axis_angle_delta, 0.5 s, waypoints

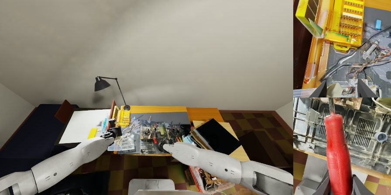R 364 -29 127, 20 17 -96, 30 -95 -11, 24. L 496 295 153, 64 -2 -77, 14 -98 14, 35. Base. Camera 159 60 977, 63 0 -77, 1 -100 0

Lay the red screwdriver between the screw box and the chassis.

right position: 0.3 10.5 -0.9; rotation: 0.79 0.58 -0.19 3.5; gripper: 1.1
left position: 0.0 0.0 0.0; rotation: -0.36 0.28 -0.89 0.1; gripper: 3.6
